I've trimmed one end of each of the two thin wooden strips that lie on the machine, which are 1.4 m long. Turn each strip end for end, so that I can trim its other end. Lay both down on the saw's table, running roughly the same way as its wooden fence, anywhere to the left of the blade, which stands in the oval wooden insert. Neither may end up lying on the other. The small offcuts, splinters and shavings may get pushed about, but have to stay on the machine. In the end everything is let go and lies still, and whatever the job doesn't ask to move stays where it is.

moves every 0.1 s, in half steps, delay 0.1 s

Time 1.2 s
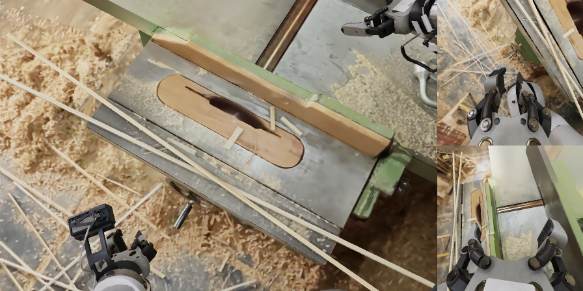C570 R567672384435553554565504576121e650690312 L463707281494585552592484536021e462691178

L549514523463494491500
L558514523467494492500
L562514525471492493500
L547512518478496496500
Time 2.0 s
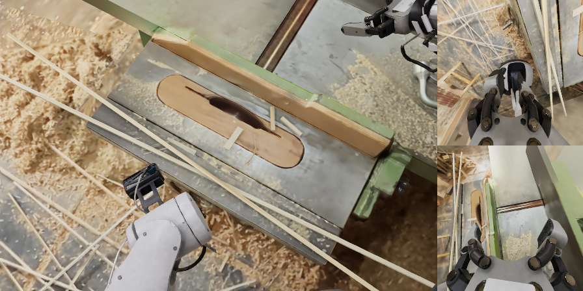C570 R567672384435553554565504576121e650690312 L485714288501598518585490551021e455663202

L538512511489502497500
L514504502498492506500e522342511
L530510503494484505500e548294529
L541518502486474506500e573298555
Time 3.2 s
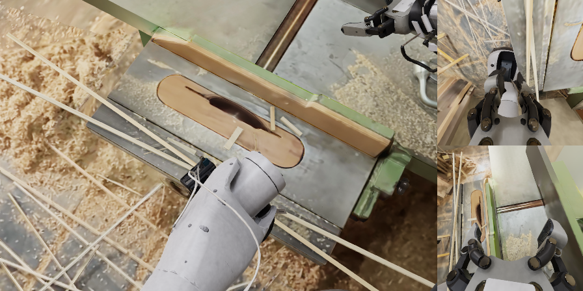C570 R567672384435553554565504576121e650690312 L515725292503600500570498572021e481624229

L541518502497490503500e552480528
L529514502501492504500
L530512503501490502500
L534514498500492500500e545482516
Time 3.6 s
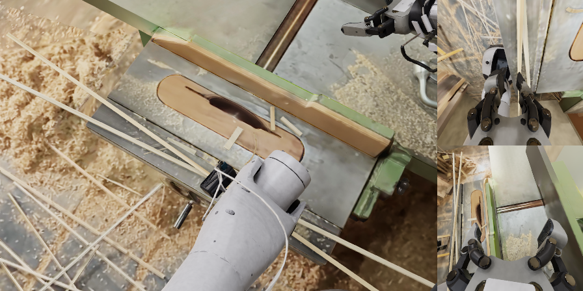C570 R567672384435553554565504576121e650690312 L523728293502600500563499577021e490621234

L530512498500494500500e554474514
L513508498501494504500
L511506499
L513508498499498502500e542482506
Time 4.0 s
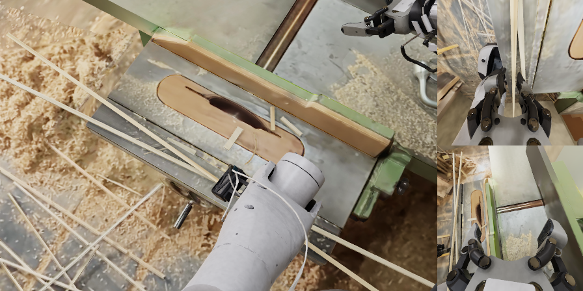C570 R567672384435553554565504576121e650690312 L527730293502600500560499580021e497618236

L515506500500496500500e552478507
L508504500
L508504502501496502500
L506504500e528492504
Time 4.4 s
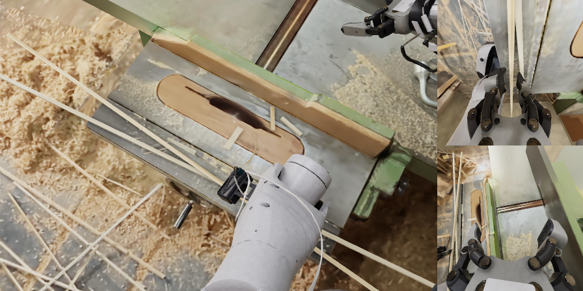C570 R567672384435553554565504576121e650690312 L530731292502600500558499581021e504616237

Le525492501
hold
hold
hold
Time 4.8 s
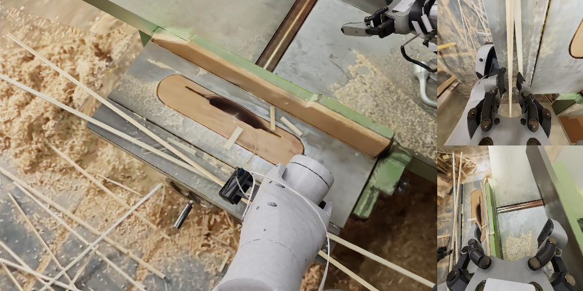C570 R567672384435553554565504576121e650690312 L531731293501600501558499582021e507615237

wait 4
L500506500
L499512498
L499516498
L499514498
L501514498e513502506
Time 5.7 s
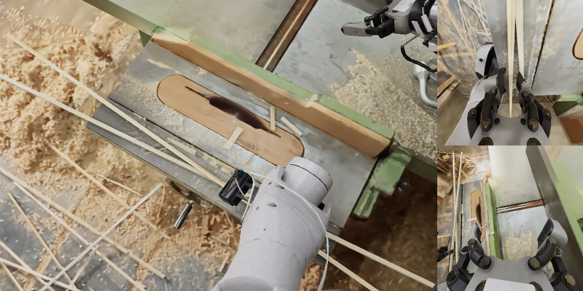C570 R567672384435553554565504576121e650690312 L531733292501600501558499582021e507615238

L500514500e513504506
L498508499
L498506501
L499510502
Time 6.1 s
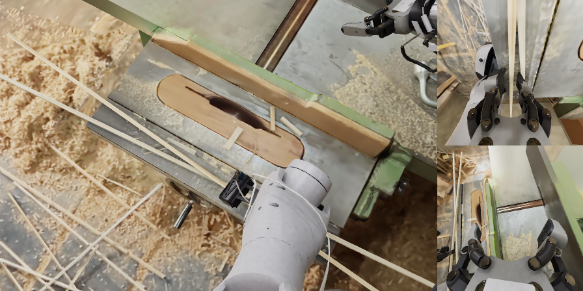C570 R567672384435553554565504576121e650690312 L531735292501600501558499582021e508616239

L499510502
L499508502
L499508502
L499508502
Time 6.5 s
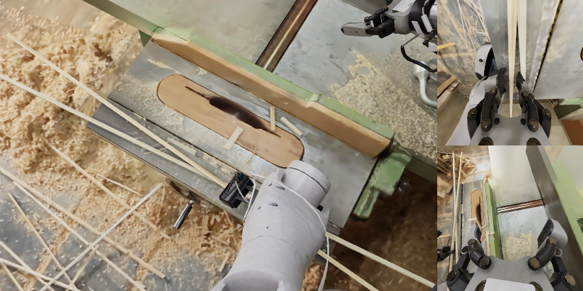C570 R567672384435553554565504576121e650690312 L531737292501600501558499581021e508617240

L499508502
L500500500
hold
hold
hold
L500500500
L500498500
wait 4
L499498502500500500479
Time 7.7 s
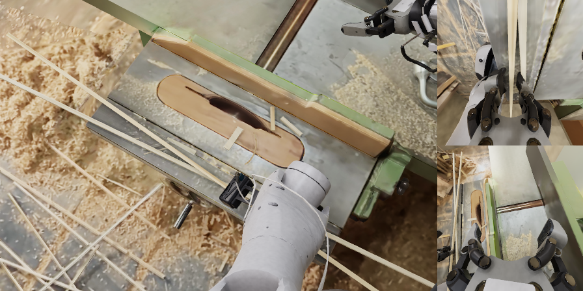C570 R567672384435553554565504576121e650690312 L531737292501600500558499582021e508617240

L499498502500500500479
L499498502500500500490
L499498502500500500492
L499500502500500500492
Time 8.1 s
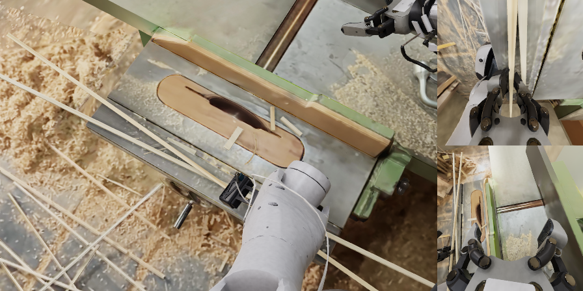C570 R567672384435553554565504576121e650690312 L531737292501600500558499582009e508617239

L499500502500500500492
L500476500
L500454500
L501464502
L500488500
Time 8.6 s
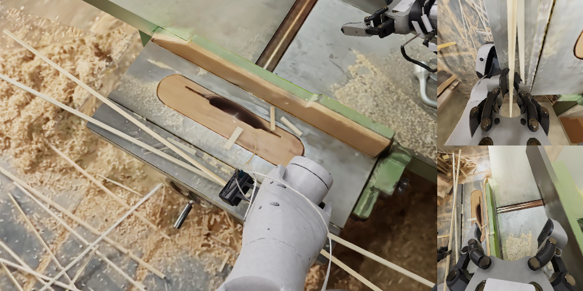C570 R567672384435553554565504576121e650690312 L531731293501600501558499582009e508614238

L501502496
hold
hold
L481484513504498501492
L464466529508496502492
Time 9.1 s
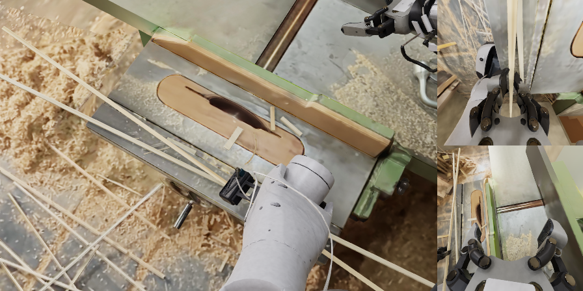C570 R567672384435553554565504576121e650690312 L530730292501600501558499582009e507613236

L438442548513494504492
L427430557518494503492
L420424560518494503492
L419424555518494503492e500474473
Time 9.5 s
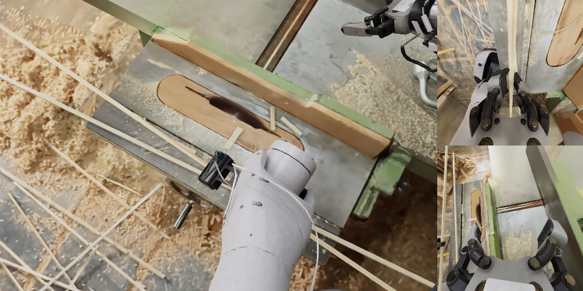C570 R567672384435553554565504576121e650690312 L517718303499599511555492583009e504609232

L418422553518494503492e504472472
L412420551519494508492
L414420550519496506492
L415422546517498505492
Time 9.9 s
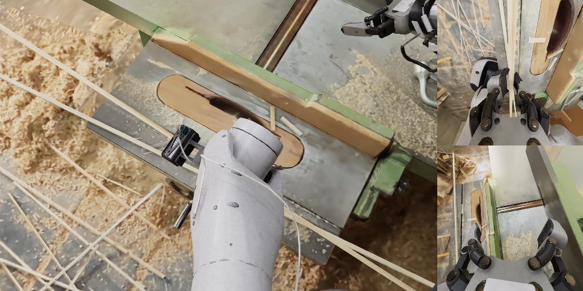C570 R567672384435553554565504576121e650690312 L503704312496598522553484583009e502606227

L413422541517498505492
L411420538519498506492
L410420536519500506492
L409422533519502508492
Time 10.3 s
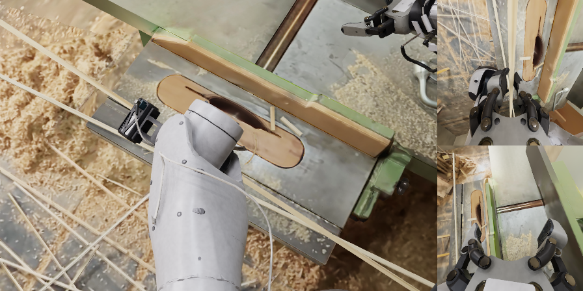C570 R567672384435553554565504576121e650690312 L484687321492593535555475580009e498604222

L406424528518506510492
L403424523520508510492
L412440515517510511492
L425454507513512512492
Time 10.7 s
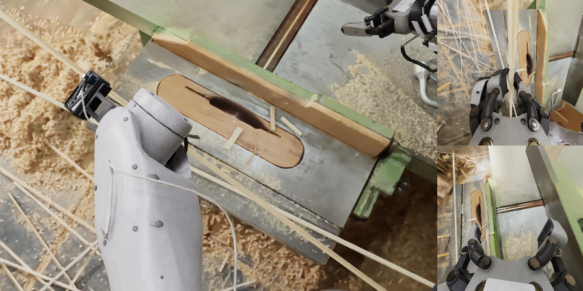C570 R567672384435553554565504576121e650690312 L466672326488587548562469572009e493604219

L434462503511514512492
L456476501506508508492
L451484498507512512492
L440486499510522522492e465510477
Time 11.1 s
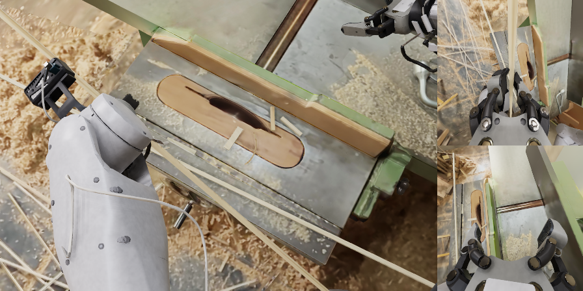C570 R567672384435553554565504576121e650690312 L456666327487583554572470563009e490605216

L448494493506512514492e470508481
L464502495507516512492
L457502496508526521492
L442508485507526525492
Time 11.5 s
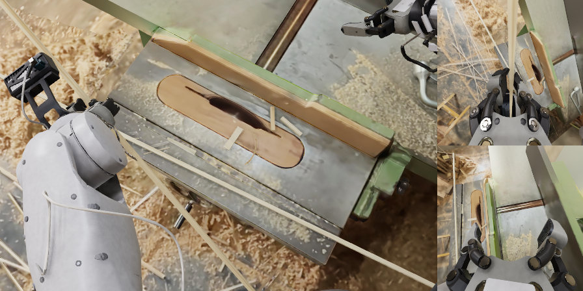C570 R567672384435553554565504576121e650690312 L446665326484577562584478549009e485606212

L446510484507526525492
L453514484507526525492
L453516484507526525492
L458520481507526525492e470514474
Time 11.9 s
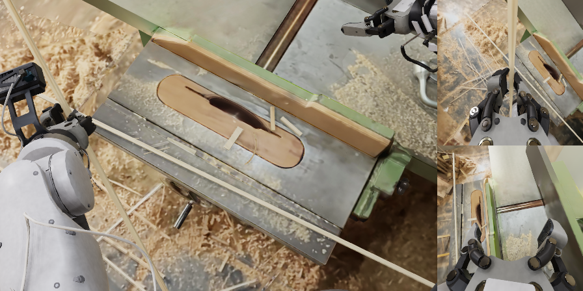C570 R567672384435553554565504576121e650690312 L436667324484570569595493530009e481607208

L460524480507526525492e468518476
L466528480505528525492
L465526479505528525492
L465528477503526524492
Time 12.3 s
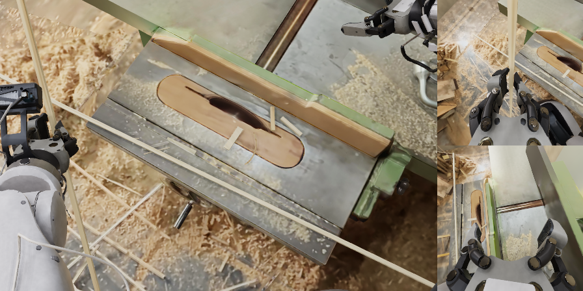C570 R567672384435553554565504576121e650690312 L429670321486563576599511509009e476610204

L463530476503526524492
L468532476505528525492
L466532473505528525492
L469534472503528524492
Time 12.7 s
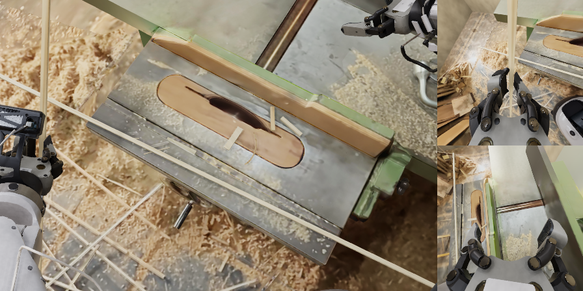C570 R567672384435553554565504576121e650690312 L424675317491559580596527491009e472613202

L468532474503528524492e469534486
L469534472503528524492e469538486
L473532473504528522492
L477534472501530523492
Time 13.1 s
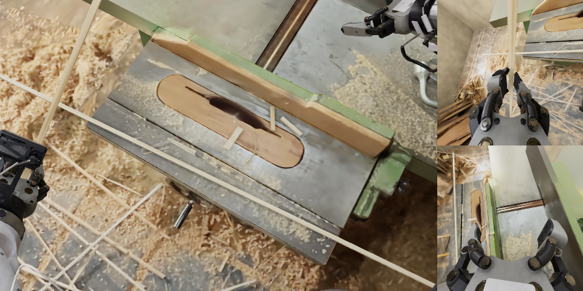C570 R567672384435553554565504576121e650690312 L419681312498555583585545472009e467619200

L473536471501530523492
L475538472499528523492
L476538470499528525492
L479538473497528524492
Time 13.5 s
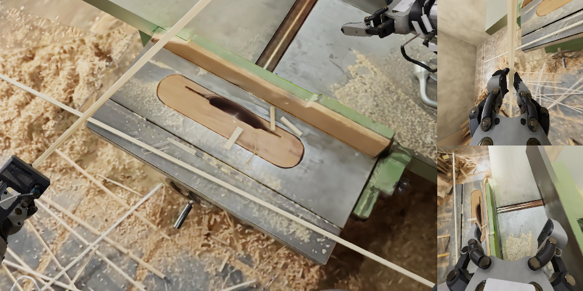C570 R567672384435553554565504576121e650690312 L416687306508555583567559455009e463625202

L478540475494528525492
L483540480492528527492
L488540486490526526492e492534519
L492542493488524528492e496530522
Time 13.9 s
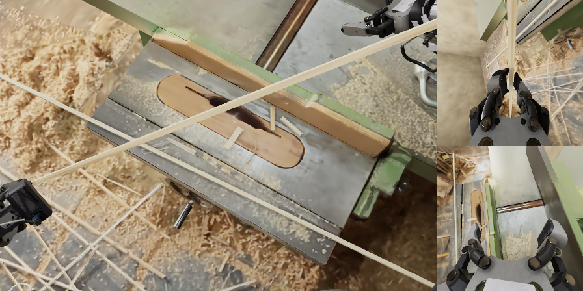C570 R567672384435553554565504576121e650690312 L412695301514562577541568439009e462632207

L493540502488524528492
L500542513485522529492
L503546518481518530492
L513546525479518529492
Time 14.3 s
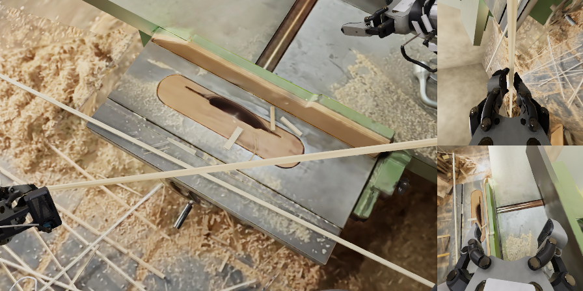C570 R567672384435553554565504576121e650690312 L411702302512570570520567429009e463636212

L522544532477518529492
L539540537476518524492
L553534539477518520492
L544524528483514514492
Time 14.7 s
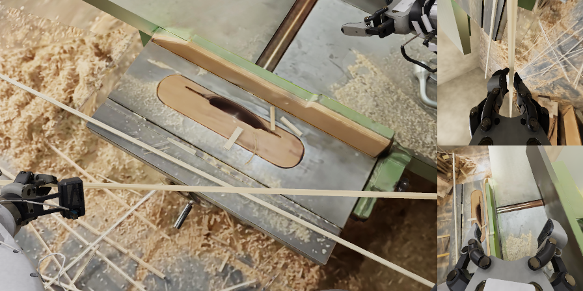C570 R567672384435553554565504576121e650690312 L417711308506582557499557418009e468636221

L549518523485512508492
L556516523483512507492
L571514529483516509492
L546510520488510507492e516496515
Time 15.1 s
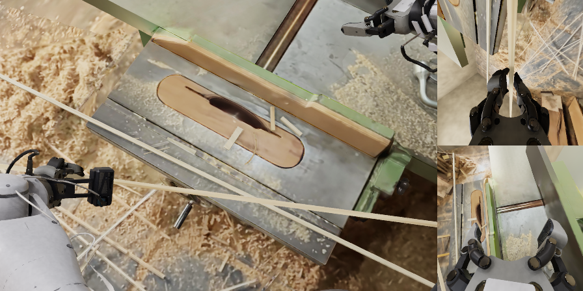C570 R567672384435553554565504576121e650690312 L427715313505589546487547412009e473635228

L549508517488508505492e515496513
L561508520489510503492
L576510525487512502492
L553506518491508502492
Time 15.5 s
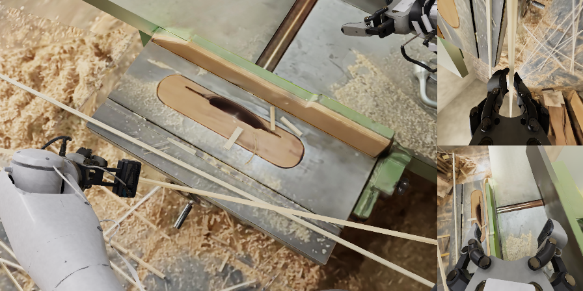C570 R567672384435553554565504576121e650690312 L440717317504593536479536409009e479634233

L552506514491508503492
L563506513488510505492
L578508519486512504492
L552506514491508502492
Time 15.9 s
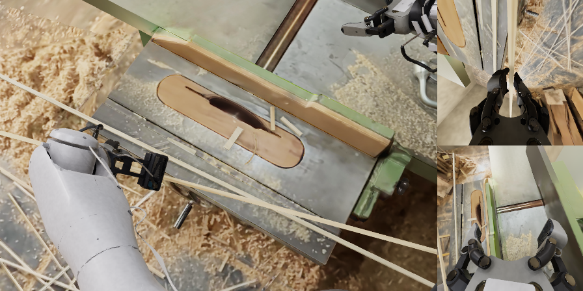C570 R567672384435553554565504576121e650690312 L450718319504595530474530408009e484632236

L553506512491506502492
L560508509489506503492
L576510517489510503492e530500519
L553506512493508502492e517502511
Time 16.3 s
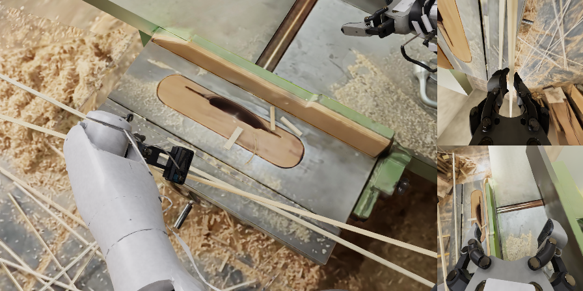C570 R567672384435553554565504576121e650690312 L463720322503598521468521408009e490632241

L555508510493508502492
L563512506491506503492
L578512511489508503492
L554508508493506502492
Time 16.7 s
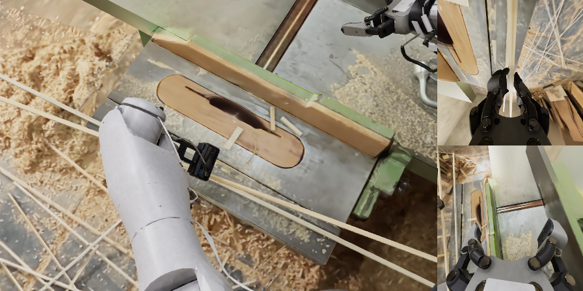C570 R567672384435553554565504576121e650690312 L473722323503599516465516408009e495632243

L553510510495506503492
L561514506493506504492
L581516508491510503492
L555512506493506502492
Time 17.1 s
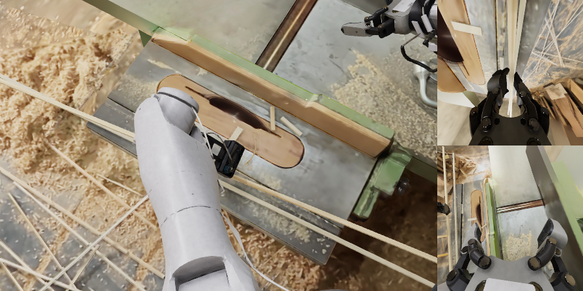C570 R567672384435553554565504576121e650690312 L485724325501599511460511409009e501633246

L553514505493506502492
L560520503493506502492
L574524503491508502492
L554518501493504502492
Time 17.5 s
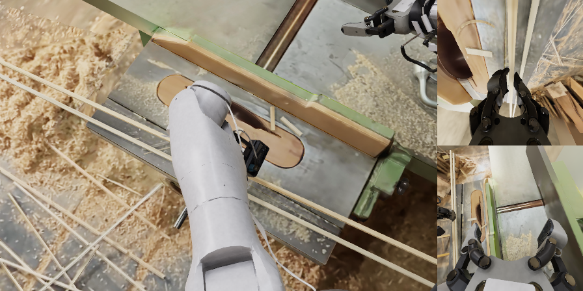C570 R567672384435553554565504576121e650690312 L497727325499600506457505410009e507636249

L539520501e510516507
L534524500498502501492e505518506
L534528498496504499492
L527524500496504501492
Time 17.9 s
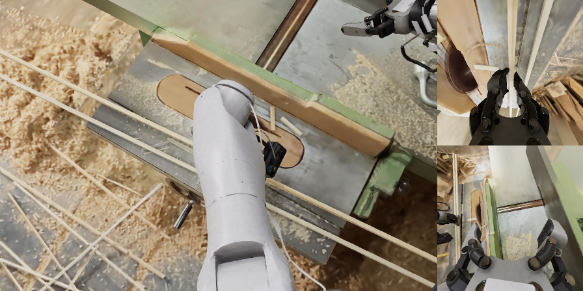C570 R567672384435553554565504576121e650690312 L505731326498600503455502411009e511639251

L521518500
L519514499
L515512500
L517512499498502501492
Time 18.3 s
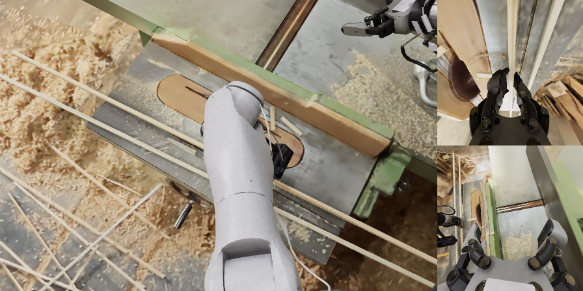C570 R567672384435553554565504576121e650690312 L508734326497600502454501411009e512642252

L511516499
L504516499
L501514498
L502506501
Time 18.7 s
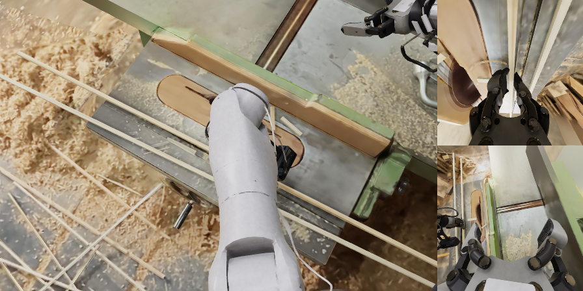C570 R567672384435553554565504576121e650690312 L510736326497600501453499412009e513643252

L502504499
hold
hold
hold
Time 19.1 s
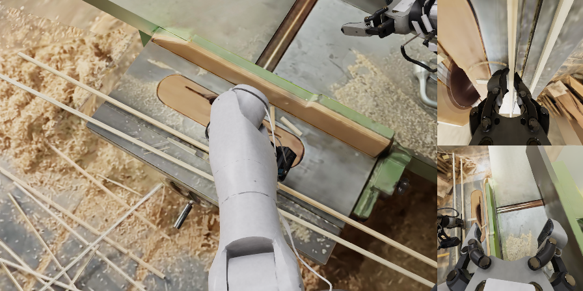C570 R567672384435553554565504576121e650690312 L510737325497600501453499412009e513643252

hold
L502500501501500498519
L500500500500500500519
L498500499500500500515
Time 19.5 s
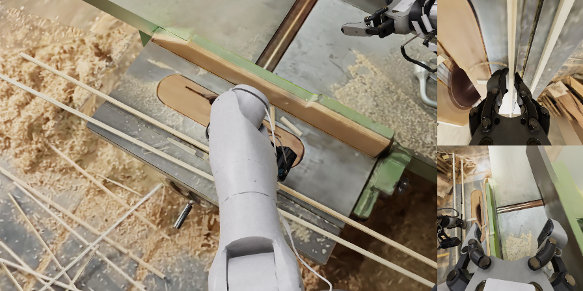C570 R567672384435553554565504576121e650690312 L510737326497600501453500412018e513643252

hold
hold
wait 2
L497480497
L491462495
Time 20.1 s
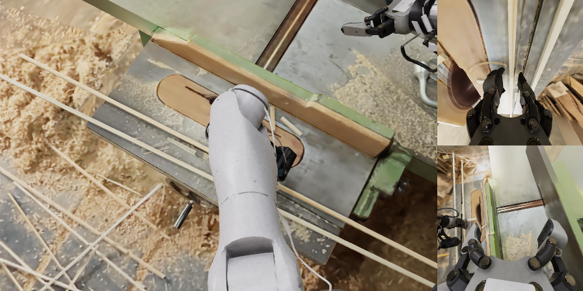C570 R567672384435553554565504576121e650690312 L510736325497600501453499412027e513642252

L477460487500498500500
L467474478
L468482474500496500500
L486490485
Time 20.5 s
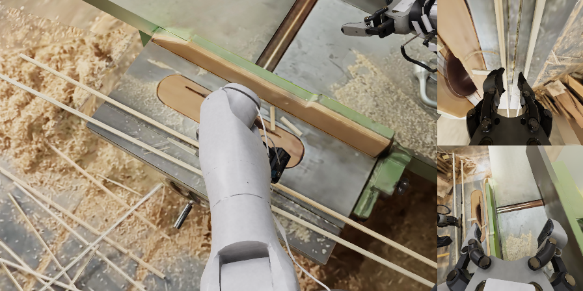C570 R567672384435553554565504576121e650690312 L504730321497600501454499411027e510636250

L489498488
L487504488
L483504487
L486502490
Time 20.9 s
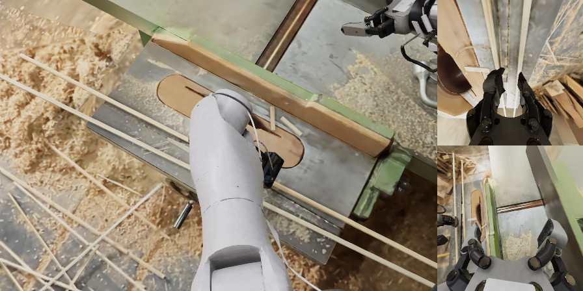C570 R567672384435553554565504576121e650690312 L501730319497600501455500411027e508633248

L488502490
L488502490
L488502490
L488502490
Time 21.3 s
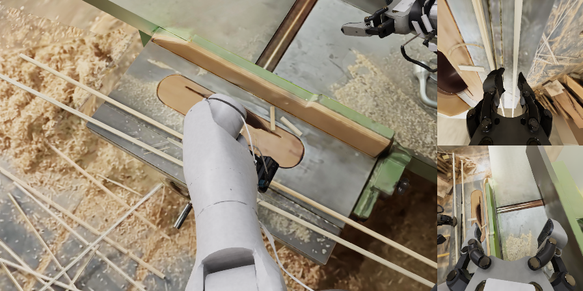C570 R567672384435553554565504576121e650690312 L499730318497600501455500411027e507631247

L492502493
L497502497
hold
hold
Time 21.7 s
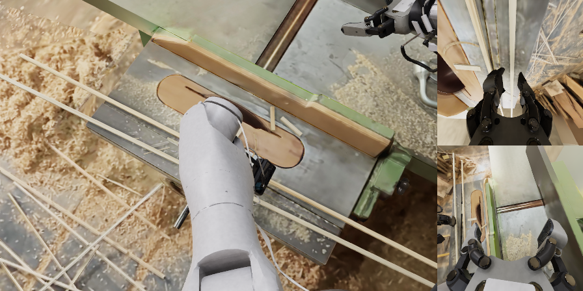C570 R567672384435553554565504576121e650690312 L498731316497600501455499411027e506631247

hold
L500506500
L498512499
L499516498
L499516498500498500500
L501512498
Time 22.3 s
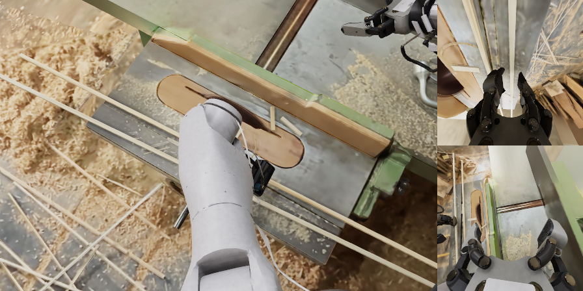C570 R567672384435553554565504576121e650690312 L497733317497600502455500411027e506632247

L503514497
L503516497
L503514497
L502512499
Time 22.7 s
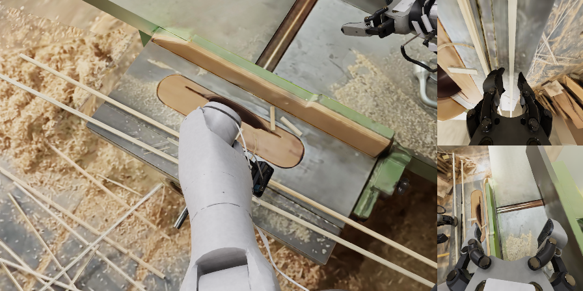C570 R567672384435553554565504576121e650690312 L497735316496600501455500410027e505633247

L502512499
L502510501
L502508501
L502508501
